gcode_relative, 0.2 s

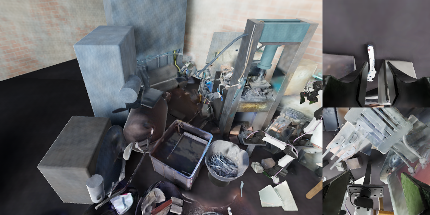R 278 -280 758, 48 -1 -88, 0 -100 1, 87. L -81 -3 32, 12 3 -99, -35 94 -2, 31. Camera -1257 1092 1836, 78 5 -62, 6 -100 0

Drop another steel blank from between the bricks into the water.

T2 G91 G1 X0.1 Y-1.2 Z-0.2 A-0.1 B0.0 C-0.2 S30.8
